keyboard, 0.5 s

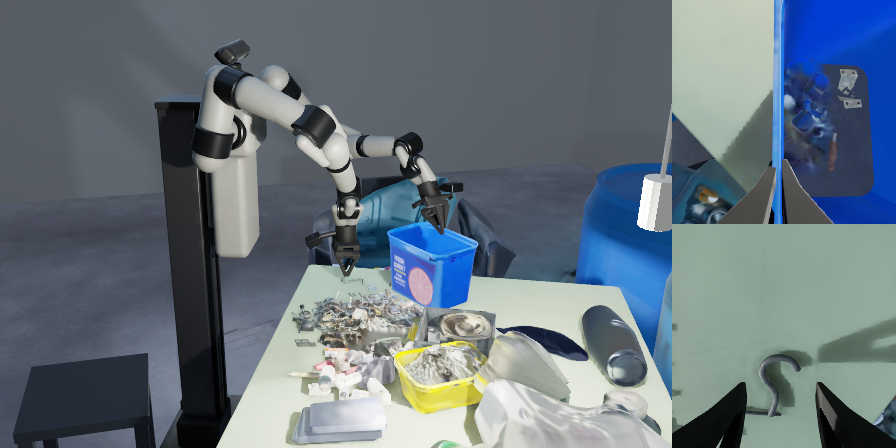R 26 796 1819, 0 100 0, -13 0 99, 43. L 285 678 1812, 28 81 -51, -81 -9 -57, 3. Camera 831, 0 34 94, 100 0 0

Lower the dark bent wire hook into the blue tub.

R> f9 L> x3
